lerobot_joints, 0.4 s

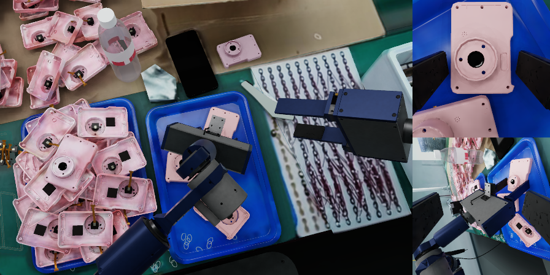R joints -85 82 118 -128 69 105 44, 425 -201 216, 47 73 -50, -27 -42 -87, 86. L joints -115 -125 144 -57 9 77 -30, 479 -84 23, 35 -22 -91, -53 -85 0, 74. Camera 239 -6 868, 28 -7 -96, -25 -97 -1
{"right_j1.pos": -85.4, "right_j2.pos": 82.4, "right_j3.pos": 117.7, "right_j4.pos": -127.9, "right_j5.pos": 69.2, "right_j6.pos": 105.0, "right_j7.pos": 44.1, "right_grip.pos": 100, "left_j1.pos": -115.0, "left_j2.pos": -124.7, "left_j3.pos": 144.4, "left_j4.pos": -56.6, "left_j5.pos": 9.2, "left_j6.pos": 77.1, "left_j7.pos": -30.0, "left_grip.pos": 86}

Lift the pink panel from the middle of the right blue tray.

{"right_j1.pos": -85.7, "right_j2.pos": 82.7, "right_j3.pos": 117.6, "right_j4.pos": -128.4, "right_j5.pos": 68.9, "right_j6.pos": 104.8, "right_j7.pos": 44.3, "right_grip.pos": 100, "left_j1.pos": -115.0, "left_j2.pos": -124.7, "left_j3.pos": 144.4, "left_j4.pos": -56.8, "left_j5.pos": 9.2, "left_j6.pos": 77.1, "left_j7.pos": -30.0, "left_grip.pos": 95}
